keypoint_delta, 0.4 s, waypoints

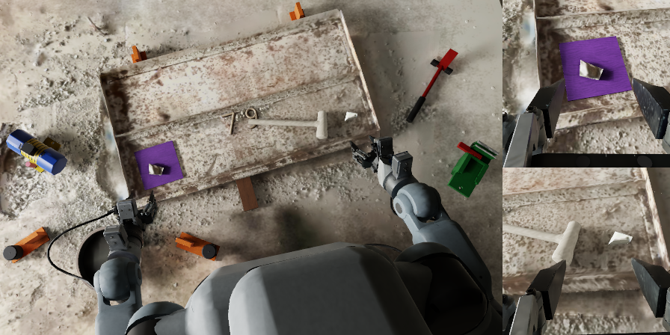R 329 1135 269, -23 69 68, 96 6 26, 61. L -314 1119 106, -4 69 73, 99 -7 12, 59. Camera 1331, 0 99 16, 100 0 0

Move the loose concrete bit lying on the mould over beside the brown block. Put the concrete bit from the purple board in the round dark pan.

R478528574554534493550534440 L513502553462524485491540433
